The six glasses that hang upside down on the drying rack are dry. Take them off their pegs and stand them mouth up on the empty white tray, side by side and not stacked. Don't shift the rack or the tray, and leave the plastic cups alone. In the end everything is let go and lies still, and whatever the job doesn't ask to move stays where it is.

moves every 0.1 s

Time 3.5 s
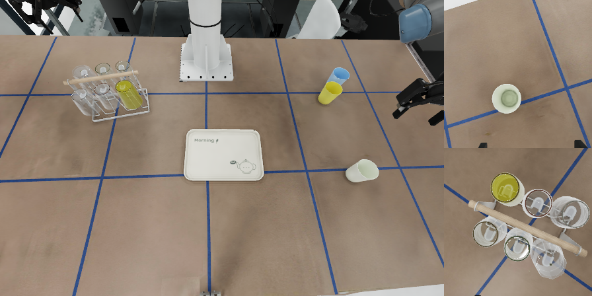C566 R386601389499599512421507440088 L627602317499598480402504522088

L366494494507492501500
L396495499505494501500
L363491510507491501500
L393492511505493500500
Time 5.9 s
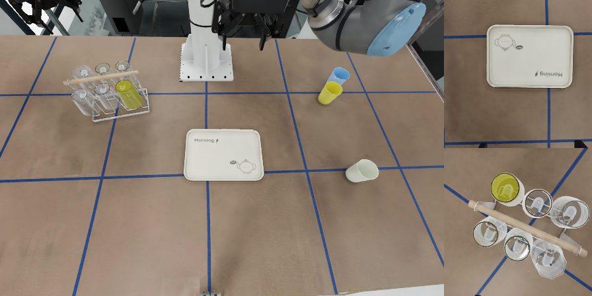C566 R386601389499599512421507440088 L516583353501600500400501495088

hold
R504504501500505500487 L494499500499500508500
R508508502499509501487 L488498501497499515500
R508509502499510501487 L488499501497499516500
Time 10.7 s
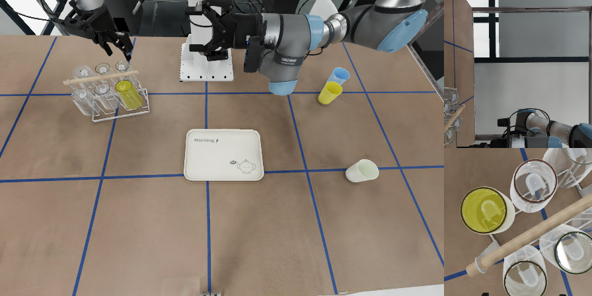C566 R410631396501600500404501529074 L479575359400500494500400499088

R499505500 L497502500
R499505500 L497502500
R499505500 L497502500
R499506500 L497502500
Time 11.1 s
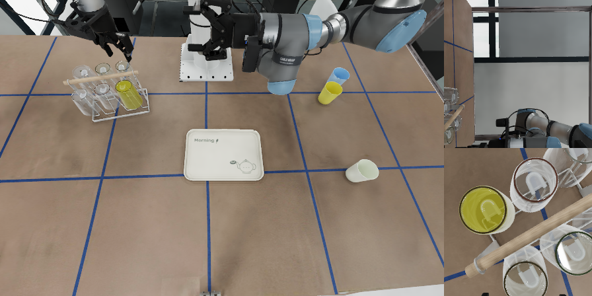C566 R410632396501600500404501529074 L478575359400500494500400499088

R499506500 L497502500
R499506500 L497502499
R499505500 L497502499
R499504500 L498502499
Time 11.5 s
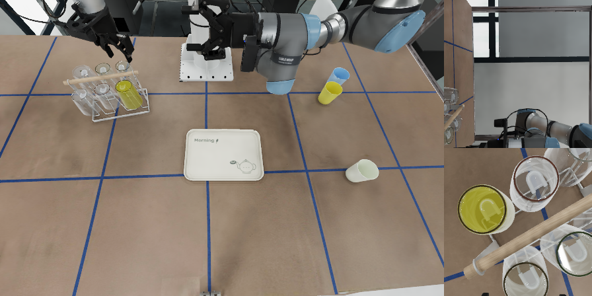C566 R410633396501600500404501529074 L477575359400500494500400499088

R499502499 L499502499
R499502499
L500502499
hold
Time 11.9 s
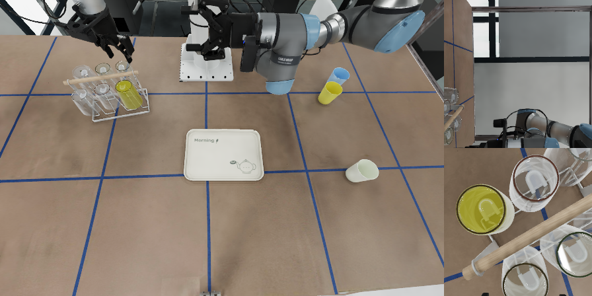C566 R410634396500600500404500529074 L477575359400500494500400500088

hold
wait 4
R500504501
R499507500
R499511500
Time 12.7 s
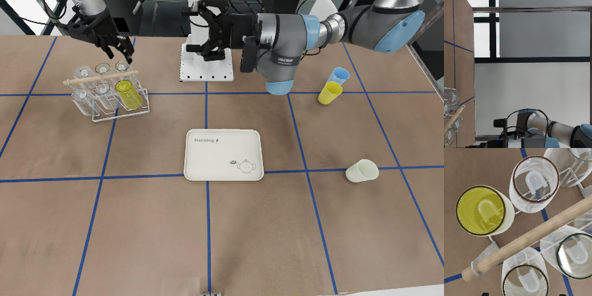C566 R409634396501600500404500529074 L477576359400500494500400500088

R498513500
R498513500
R498513500
R498510500
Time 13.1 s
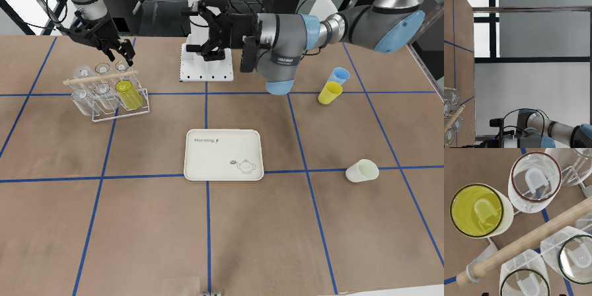C566 R409637395501600500404500529074 L477576359400500494500400500088

R499509501
R499509501
R499508501
R499508501
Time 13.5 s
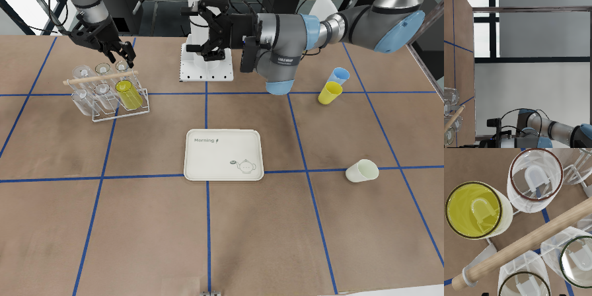C566 R409639395501600500404500529074 L477576359400500494500400500088

R499508500
R500507500
R500507500
R500506500
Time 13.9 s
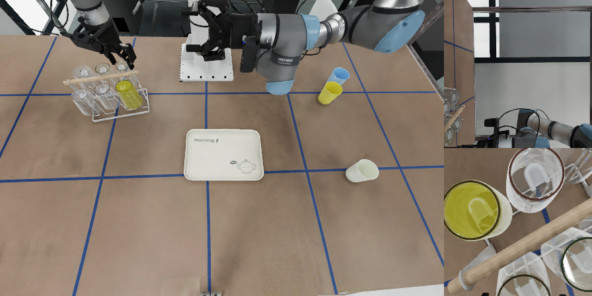C566 R409641395500600500404500529074 L477575359400500494500400500088

R500505501
R500505501
R500505501
R500505501
